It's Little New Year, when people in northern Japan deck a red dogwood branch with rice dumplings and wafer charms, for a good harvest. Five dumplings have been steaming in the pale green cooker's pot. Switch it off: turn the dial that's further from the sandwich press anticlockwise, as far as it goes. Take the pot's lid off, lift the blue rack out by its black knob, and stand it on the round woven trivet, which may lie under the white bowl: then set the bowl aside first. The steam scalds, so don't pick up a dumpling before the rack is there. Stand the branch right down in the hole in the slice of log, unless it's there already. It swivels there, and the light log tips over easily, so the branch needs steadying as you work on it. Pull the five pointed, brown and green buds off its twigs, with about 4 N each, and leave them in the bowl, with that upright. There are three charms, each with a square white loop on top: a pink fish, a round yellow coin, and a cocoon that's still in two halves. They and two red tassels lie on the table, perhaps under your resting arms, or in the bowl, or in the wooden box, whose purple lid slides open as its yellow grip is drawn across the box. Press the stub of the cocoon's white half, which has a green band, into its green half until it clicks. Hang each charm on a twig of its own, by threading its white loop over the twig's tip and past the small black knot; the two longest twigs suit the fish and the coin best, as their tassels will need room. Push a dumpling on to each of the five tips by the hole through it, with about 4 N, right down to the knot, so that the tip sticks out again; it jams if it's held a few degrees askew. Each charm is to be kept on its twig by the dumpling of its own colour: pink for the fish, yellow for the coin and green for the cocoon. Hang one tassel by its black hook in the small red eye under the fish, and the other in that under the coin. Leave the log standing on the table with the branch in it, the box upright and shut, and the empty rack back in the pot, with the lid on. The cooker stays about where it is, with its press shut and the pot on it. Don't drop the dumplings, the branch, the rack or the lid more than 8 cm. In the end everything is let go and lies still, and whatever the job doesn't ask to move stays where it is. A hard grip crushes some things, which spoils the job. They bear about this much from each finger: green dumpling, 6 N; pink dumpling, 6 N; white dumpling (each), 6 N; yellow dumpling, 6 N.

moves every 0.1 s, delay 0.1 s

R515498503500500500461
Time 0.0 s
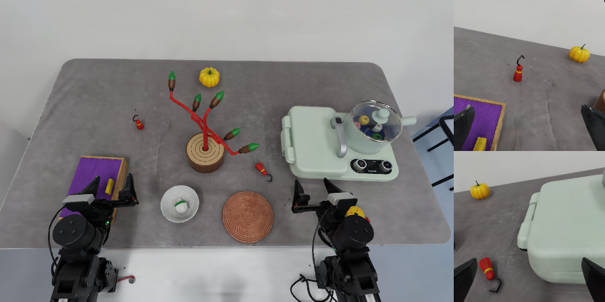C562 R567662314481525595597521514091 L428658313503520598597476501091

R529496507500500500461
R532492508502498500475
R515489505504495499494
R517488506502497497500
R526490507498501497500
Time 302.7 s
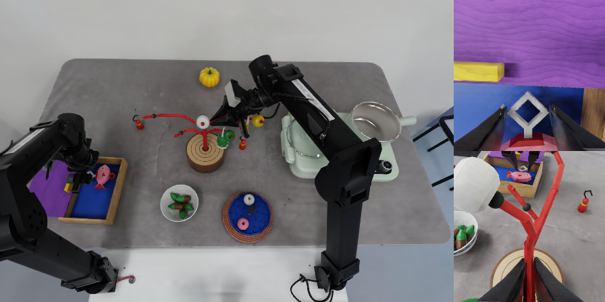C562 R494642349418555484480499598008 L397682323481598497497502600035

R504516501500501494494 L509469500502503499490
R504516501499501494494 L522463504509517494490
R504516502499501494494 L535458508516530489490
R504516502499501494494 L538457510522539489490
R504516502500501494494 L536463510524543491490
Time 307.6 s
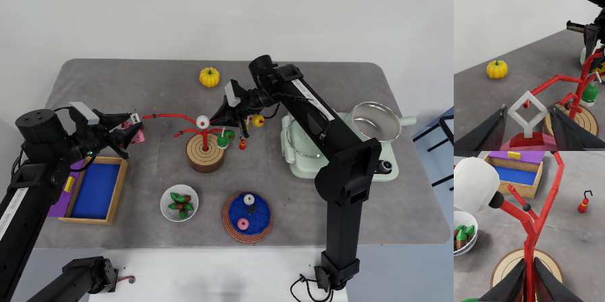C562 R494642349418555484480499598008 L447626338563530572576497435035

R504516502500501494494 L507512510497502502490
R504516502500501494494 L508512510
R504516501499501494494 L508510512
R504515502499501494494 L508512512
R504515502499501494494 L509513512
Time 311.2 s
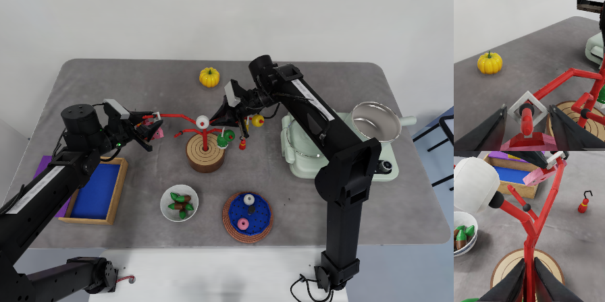C562 R494642349418555484480499598008 L456638349563533570575496434035

R504516501500501493494
R504516502500501493494
R504517502499501493494 L499500500499500500514
R504516502500501494494 L500500500499500500513
R505517502500501494494 L500500500500500500509
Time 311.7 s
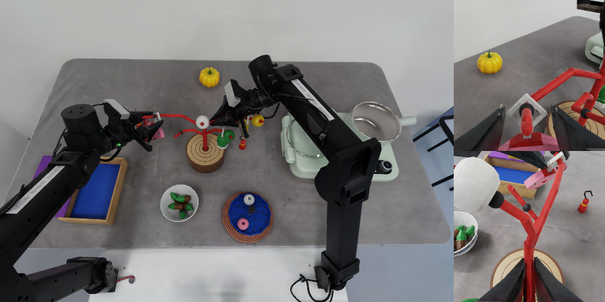C562 R494642349418555484480499598008 L456639349563534570575496434042

R505517501499501494494
R504516502499501493494
R504516502500501493494
R504517502500501494494 L493492492
R504517502500501494494 L485484485
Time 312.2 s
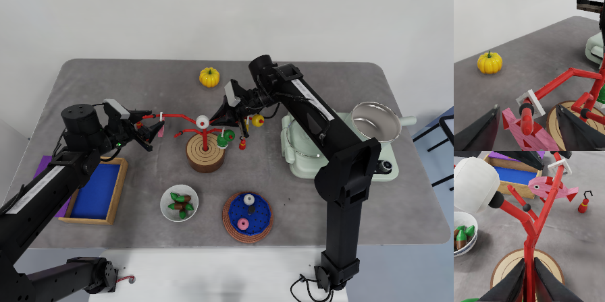C562 R494642349418555484480499598008 L456638348563534570575496434046

R504516501500501493494 L482480480
R504516501500501493494 L483481479
R504516502500501493494 L483502484498498501500
R504516502500502493494 L482522490496494502500
R504516502500502494494 L484530495495493502500
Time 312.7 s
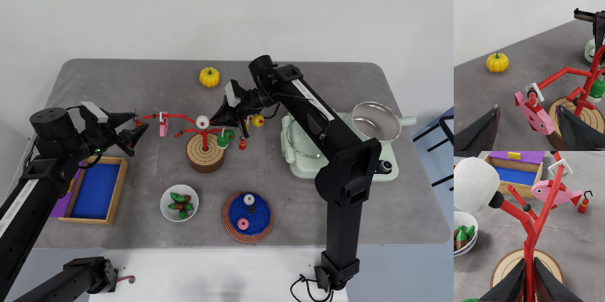C562 R494642349418555484480499598008 L448633341561534572577496437046

R505517502499501493494 L484529502497491502500
R504516502499501493494 L485529508498490502500
R504516502500501493494 L484534510497488502500
R504517502500501494494 L488523508498491502500
R505517502500501494494 L489521511498489502500
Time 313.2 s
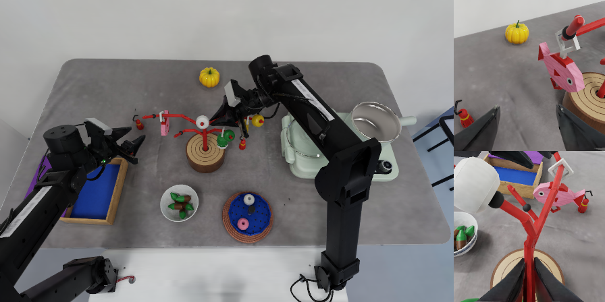C562 R494642349418555484480499598008 L441649342548542577586494449046

R505517502500501493494 L488525515497486502500
R504516502500501493494 L488525514497487502500
R504517502500501493494 L487523516498485502500
R504517502500501494494 L487524519498484502500
R505517502500501494494 L488520515498486502500
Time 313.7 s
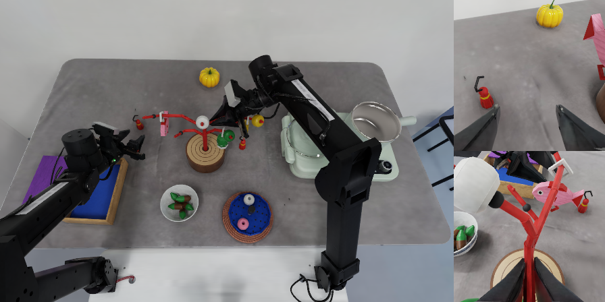C562 R494642349418555484480499598008 L436661349530547583595495468046

R504517502499501493494 L488520516499487502500
R504517502499501493494 L487523520499486502500
R504517502500501493494 L487526521499485502500
R504517502500501494494 L491511514501491501500
R505517502500501493494 L492507513502494500500
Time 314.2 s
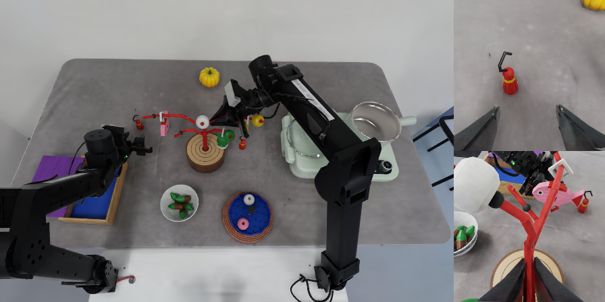C562 R494642349418555484480499598008 L431674356511552585599498489046

R504517501500501493494 L493508514502495500500
R504517502500501493494 L492512513501494501500
R504517502500502493494 L493509511501495501500
R505517502500502493494 L495506510501496500500
R504517502499501493494 L496505508501497500500
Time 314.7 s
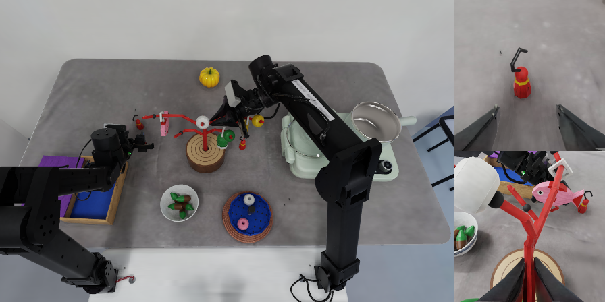C562 R494642349418555484480499598008 L429679362504552586600498496046

R504517502499501493494 L496505506500497500500
R504517502500501493494 L497505506
R504517502500501493494 L497504506500498501500
R505517502500501493494 L497505506501498501500
R505517502500501493494 L497503504
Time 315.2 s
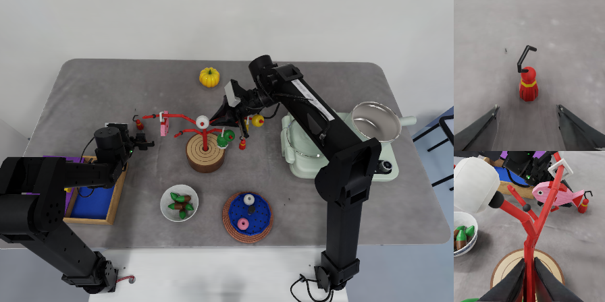C562 R494642349418555484480499598008 L427682364501552585600499500046

R504517502500501493494 L498501503
R504517502500501493494 L499499502
R504517502500501494494
R505517502500501494494
R505517502500501493494
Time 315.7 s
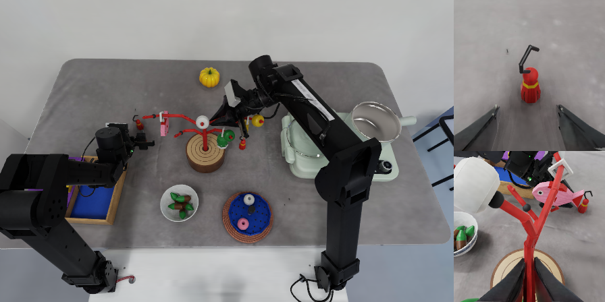C562 R494642349418555484480499598008 L427682365500551586600499500046

R504517502500501493494
R504517502500501493494
R504517502500502493494
R504517502500502493494 L501505508500497500500
R504517502499501493494 L503509515500496500500
R504517502499501493494 L504508512499497500500
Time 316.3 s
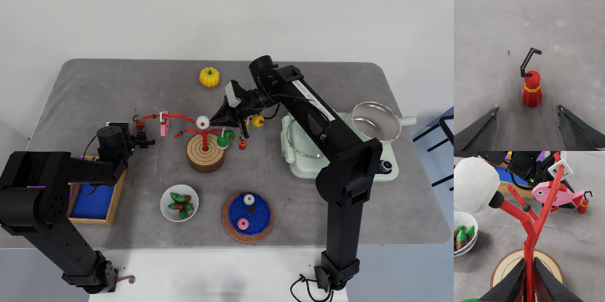C562 R494642349418555484480499598008 L427683367498551586600499503046

R504517502499501493494 L502506510500498500500
R504517502500501493494 L501506510
R504517502500501493494 L501508509499499500500
R505517502500501493494 L501504506
R505518502500501493494 L501504505
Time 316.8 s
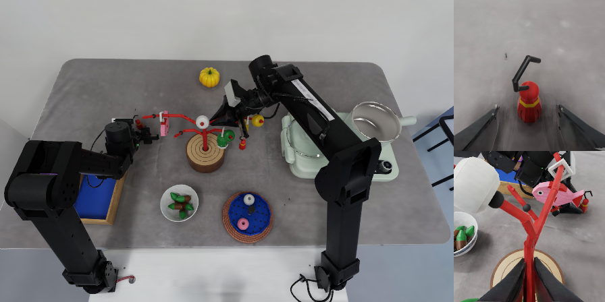C562 R494642349418555484480499598008 L428686372496551586600499505046

R504518502500501493494 L500505505
R504517502500501494494 L501506505
R505517502500501493494 L500506505
R505517502500501493494 L500505504
R505517502500501493494 L500503502
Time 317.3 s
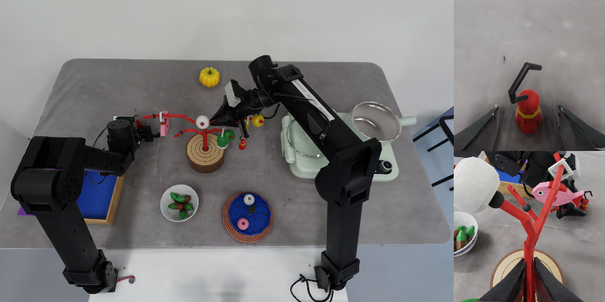C562 R494642349418555484480499598008 L428688375495551586600499506046

R504517502500501493494
R504517502500501493494
R504517502500501493494 L500502499
R505518502500501493494
R504518502500501493494
R504517502500501493494
R505517502500501493494
R505518502500501493494 L500501500500500500492
R504518502500501493494 L500501500500500500492
R504518502500501493494 L500500500500500500484
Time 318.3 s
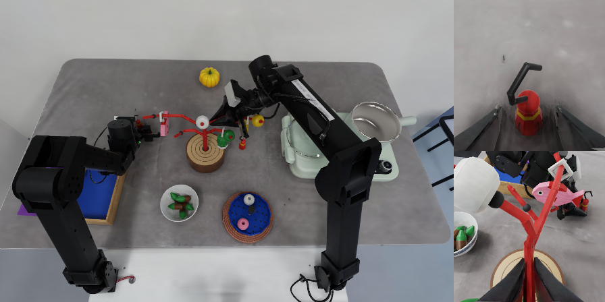C562 R494642349418555484480499598008 L428689376495552585600499506041

R505517502500501493494 L500499500500500500484
R505517502499502493494 L500499500500500500484
R505517502500501493494 L500500500500500500484
R505517502500501493494 L500499500500500500487
R505517502500501493494 L500499500500500500487
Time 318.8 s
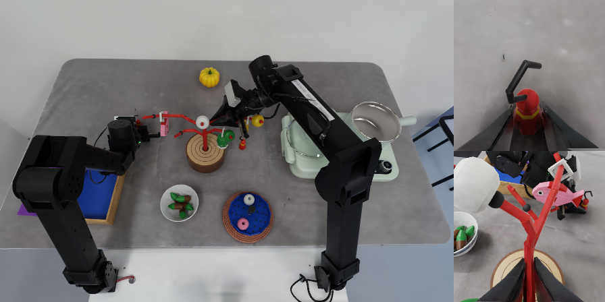C562 R494642349418555484480499598008 L428689375495552585600499506022

R504517502500501493494 L500499500500500500492
R504517502500501493494 L500499500500500500492
R505517502500502493494 L500499500500500500492
R505518502500502493494
R504518502499501493494
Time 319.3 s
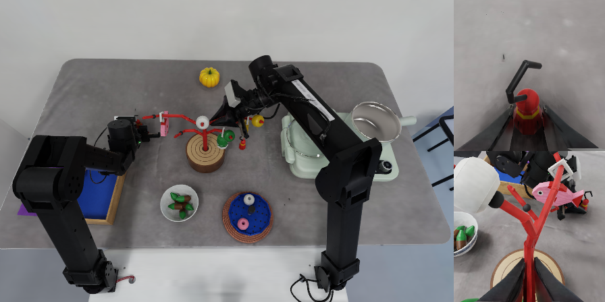C562 R494642348418555484480499598008 L428689375495552585600499506021

R504517503499501493494
R504517502499501493494
R505518502500502493494
R505517502500501493494
R505518502499501493494
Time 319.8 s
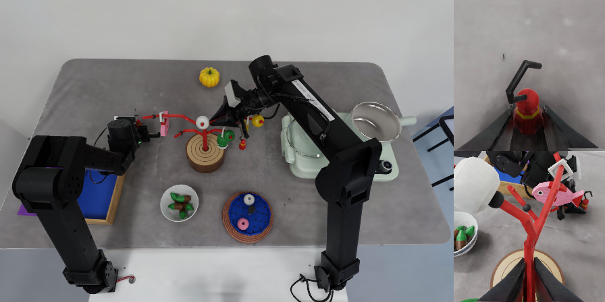C562 R494642349418555484480499598008 L428689375495552585600499506021

R505518502499502493494
R504518502500502493494
R504517503500501493494
R505517503499501493494
R505517502499501493494
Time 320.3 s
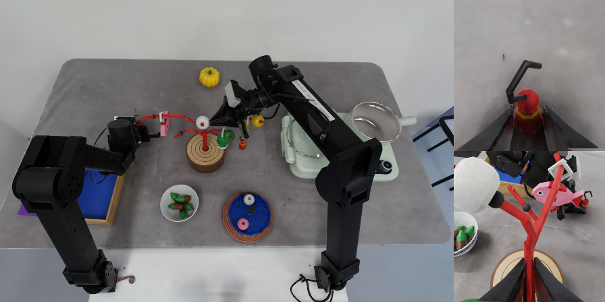C562 R494642348418555484480499598008 L428689375495552585600499506021

R505517502500501493494
R505518502500502493494
R505518502500502493494 L502487495
R505518502499502493494 L504473490
R505517503499501493494 L511473483499507500490
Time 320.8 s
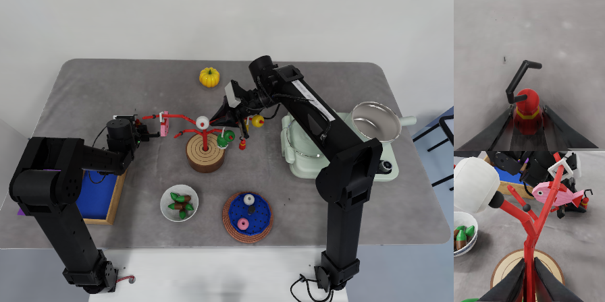C562 R494642348418555484480499598008 L428685375495551586600499506021

R504517503499501493494 L518484476496515501490
R505517502499501493494 L521493474494520502490
R505517502500501493494 L520493476495521502490
R505518502500502493494 L519493477497521501490
R505518502500502493494 L519493477497522501490
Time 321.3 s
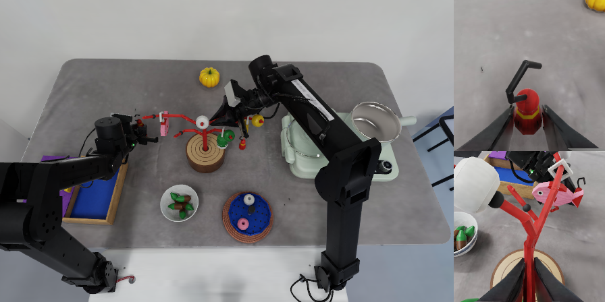C562 R494642349418555484480499598008 L435675366514554583599500483022

R505518502499502493494 L519493478498522501490
R505517503499501493494 L519492478499522500490
R505517502499501493494 L520492477500522499490
R505517502500501493494 L519492478500520499490
R505518502500502493494 L515495483500515499490
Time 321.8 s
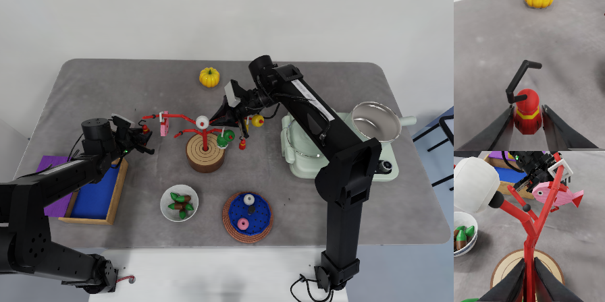C562 R494642349418555484480499598008 L442670357540554574588499453022

R505518502500502493494 L512497485500511499490
R504517503499501493494 L510496487501509499490
R504517503499501493494 L510496488501508499490
R505517502499502493494 L509497490500506499490
R505517502500502493494 L508498490500506499490
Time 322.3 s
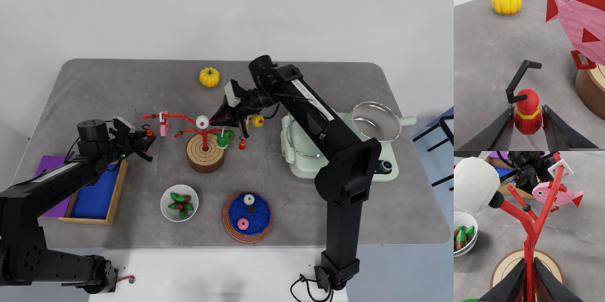C562 R494642349418555484480499598008 L447667351551552568581499441022

R505518502499501493494 L508498490500506499490
R505517502499501493494 L508499491500506499490
R505517502500502493494 L508499491500505499490
R505517502500501493494 L507499492500504499490
R505517503499501493494 L505500494500503500490
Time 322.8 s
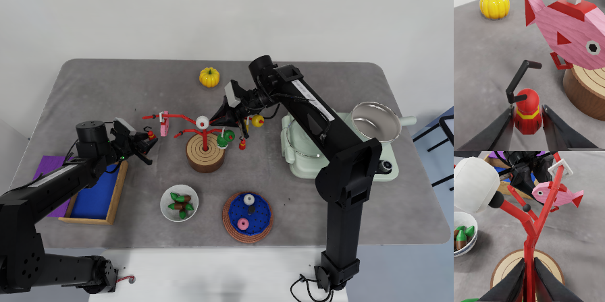C562 R494642349418555484480499598008 L449665349555551566577498437022

R505518503499502493494 L504501496
R505518502500502493494 L503502497
R505517502500502493494 L503502497
R505517502499501493494 L503502497
R504517502499501493494 L503502497
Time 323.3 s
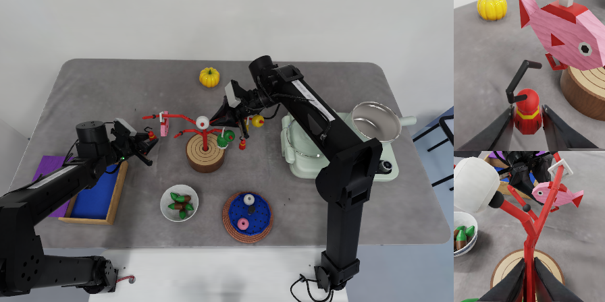C562 R494642348418555484480499598008 L449665348556551566577499436022

R504517502500502493494 L503502497
R505517503500502493494 L503502497
R505518502499501493494 L502501498
R504518502499501493494 L501500499
R504518502499502493494
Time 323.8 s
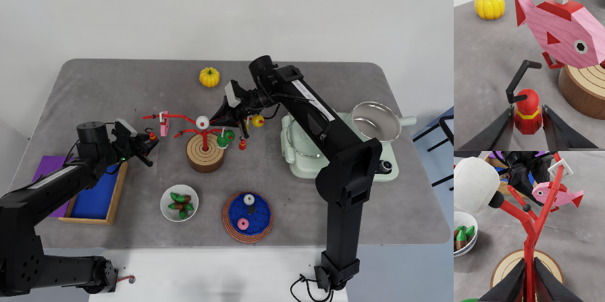C562 R494642349418555484480499598008 L450665348557551565576498435022

R504518503500502493494
R505518502499501493494
R505517502499501493494
R505517502500501493494
R505517502500501493494
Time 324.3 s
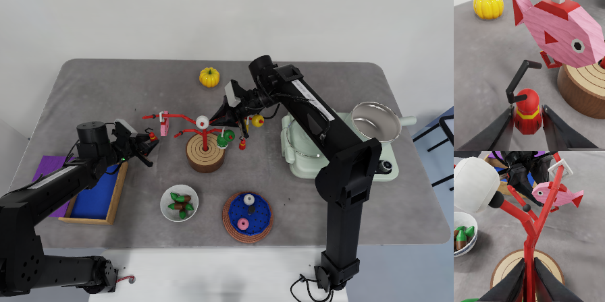C562 R494642349418555484480499598008 L450665347557551564576498435022

R505518502500501493494
R504518502500501493494 L502509503500504499490
R505518502500501493494 L503519506500508499490
R505517502500501493494 L508517508500506500490
R505517502500501493494 L512508510502503501490
R505518502500501493494 L515503510
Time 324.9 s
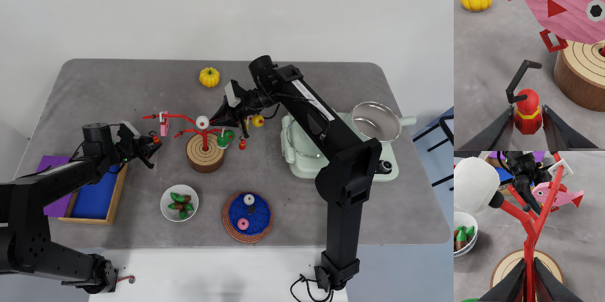C562 R494642349418555484480499598008 L452671349562552559571496429022

R505517503500501493494 L512504510
R505517502500502493494 L507502507
R505518502500502493494 L505500505
R505518503499502493494 L505500504
R504518503499501493494 L507501503
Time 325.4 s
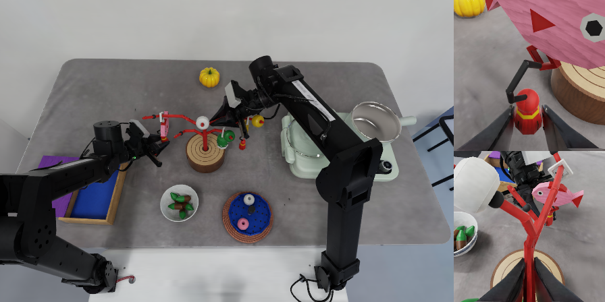C562 R494642348418555484480499598008 L457672351562551559570498428022

R504517503499501493494 L506502502
R505518502499502493494 L503501502
R505518502500502493494 L503504502
R505518502499501493494 L504506501
R504517503499501493494 L503505501
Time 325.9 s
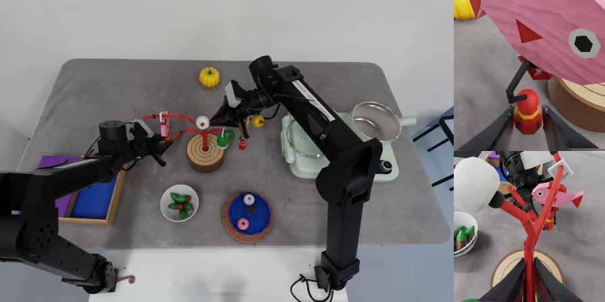C562 R494642348418555484480499598008 L459672351562551560570499428022

R505517502499502493494 L502505501
R505517502500501493494 L502507501
R505517502500501493494 L501506500
R505518502500501493494 L500503500
R505518503500502493494 L499502501
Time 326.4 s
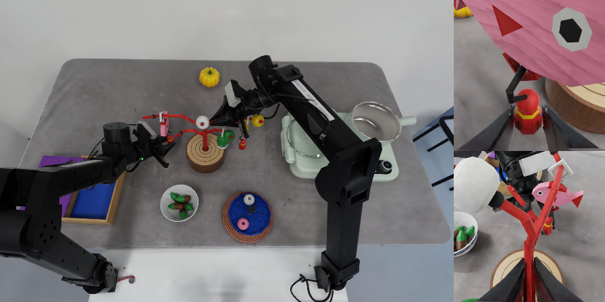C562 R494642349418555484480499598008 L461675351562551559570499428022

R505518502500502493494 L499502501
R505517502499502493494 L499502501
R504517503499501493494 L499502501
R504517503499501493494 L499502501
R505517502499502493494 L499502501
